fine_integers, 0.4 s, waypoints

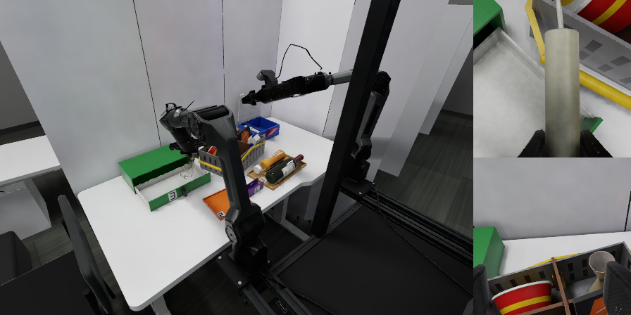R 368 -54 335, 90 14 -41, 8 -98 -17, 65. L 425 198 145, 19 -41 -89, -72 -68 16, 18. Camera -306 599 662, 64 -55 -54, -65 -76 0
36847,-5354,33506,-24945,315,-15897,6468,42476,19841,14466,25769,-10601,4830,1754

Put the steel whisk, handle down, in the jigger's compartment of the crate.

37872,-1565,34676,-23839,1373,-16974,6520,42497,17973,16209,25880,-7546,4912,0
